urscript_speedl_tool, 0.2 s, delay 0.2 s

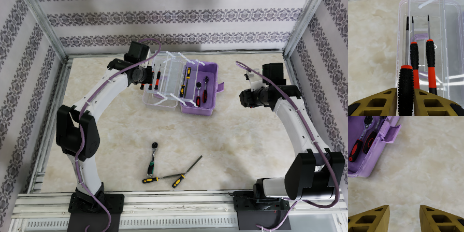R 270 779 521, -16 83 53, 96 1 27, 28. L -133 776 630, 10 81 58, 99 -3 -13, 13. Camera 965, -2 87 49, 100 2 0

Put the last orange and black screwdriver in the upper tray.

speedl(in_tool([0.000, 0.000, 0.000, 0.00, 0.00, 0.00]), a=5) # right
rq_move(176) # right
speedl(in_tool([0.018, 0.023, 0.016, -0.02, 0.00, 0.01]), a=5) # left
rq_move(255) # left
